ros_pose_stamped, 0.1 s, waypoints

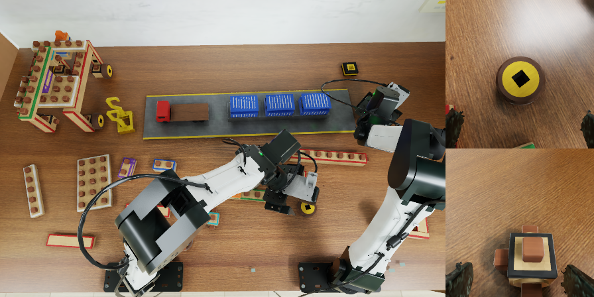R 499 -462 28, 64 -58 -50, -67 -74 0, 65. L 195 -151 66, -29 -62 -73, -92 40 2, 85. Camera 60 36 785, 36 1 -93, 0 -100 -1
right_pose: {position: {x: 0.4990, y: -0.4621, z: 0.0284}, orientation: {x: 0.808, y: -0.312, z: 0.466, w: 0.179}}
right_gripper: {position: 0.0653}
left_pose: {position: {x: 0.1950, y: -0.1509, z: 0.0659}, orientation: {x: 0.512, y: -0.776, z: 0.193, w: 0.314}}
left_gripper: {position: 0.0854}

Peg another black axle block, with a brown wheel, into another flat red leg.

right_pose: {position: {x: 0.5095, y: -0.4750, z: 0.0195}, orientation: {x: 0.808, y: -0.313, z: 0.467, w: 0.179}}
right_gripper: {position: 0.0648}
left_pose: {position: {x: 0.1953, y: -0.1513, z: 0.0663}, orientation: {x: 0.512, y: -0.775, z: 0.195, w: 0.314}}
left_gripper: {position: 0.0863}
